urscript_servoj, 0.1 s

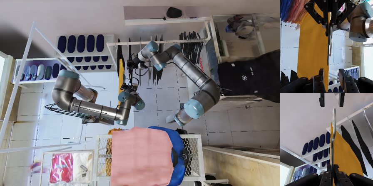R joints 166 -91 106 -61 -54 76, -210 -127 278, -71 -41 -57, 0 82 -58, 7. L joints -56 -85 94 -114 -57 37, -323 -75 353, 12 -57 -81, 0 -82 57, 33. Camera 200 -12 1492, -26 1 -96, 4 100 0
servoj([2.8967, -1.5862, 1.8557, -1.0582, -0.9412, 1.3207]) # right
rq_move(234) # right
servoj([-0.9755, -1.4835, 1.6333, -1.9829, -0.9982, 0.6373]) # left
rq_move(158) # left

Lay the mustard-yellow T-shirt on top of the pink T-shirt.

rq_move(254) # right
servoj([-0.9536, -1.4576, 1.6532, -2.0400, -1.0044, 0.6626]) # left
rq_move(159) # left
